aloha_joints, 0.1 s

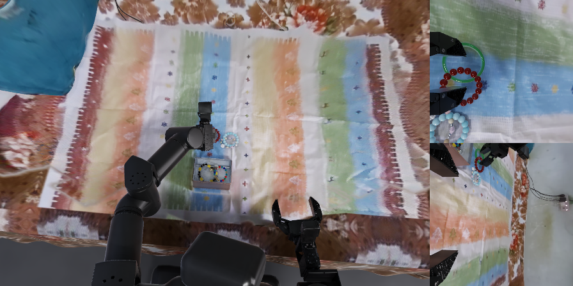R joints 45 -11 -6 -148 -10 25 3, 372 -227 198, 94 14 -30, 16 -99 3, 82. L joints -69 9 -81 -38 111 34 44, 639 98 29, 42 5 -91, 12 -99 0, 19. Camera 54 33 1357, 38 1 -92, 8 -100 2
[-1.211, 0.150, -1.406, -0.656, 1.932, 0.592, 0.763, 0.23, 0.782, -0.185, -0.109, -2.580, -0.171, 0.433, 0.060, 1.00]

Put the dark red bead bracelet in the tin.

[-1.208, 0.150, -1.406, -0.656, 1.932, 0.588, 0.763, 0.24, 0.782, -0.185, -0.109, -2.580, -0.171, 0.433, 0.060, 1.00]
